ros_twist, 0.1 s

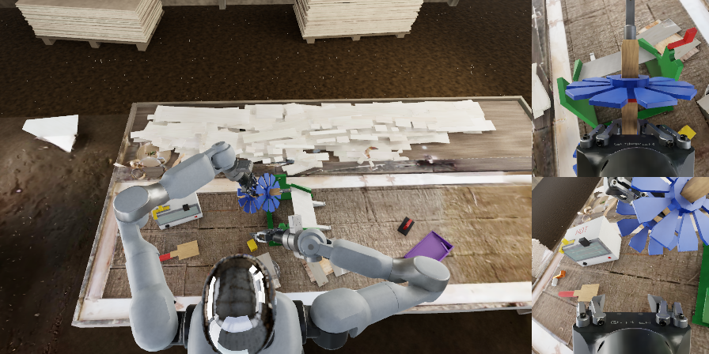R 372 -37 263, 43 60 -67, 37 -80 -48, 66. L 551 -49 262, -3 -47 -88, -96 25 -10, 22. Camera -109 -34 1412, 54 -3 -84, -4 -100 2

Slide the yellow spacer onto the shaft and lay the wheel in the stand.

right_twist: {linear: {x: 0.010, y: -0.004, z: -0.130}, angular: {x: -0.46, y: -0.04, z: 0.05}}
right_gripper: {position: 0.065}
left_twist: {linear: {x: 0.000, y: 0.000, z: 0.000}, angular: {x: 0.00, y: 0.00, z: 0.00}}
left_gripper: {position: 0.000}
